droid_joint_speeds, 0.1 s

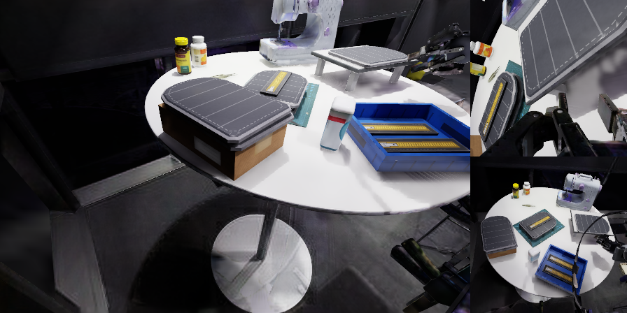R joints -20 19 -17 -131 101 130 103, 561 -249 102, 79 30 -53, -27 -61 -74, 38. Camera 289 508 273, 64 -44 -63, -54 -84 4

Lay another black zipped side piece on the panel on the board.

[0.03, -0.04, -0.01, 0.09, -0.60, 0.02, -0.09, 0.31]
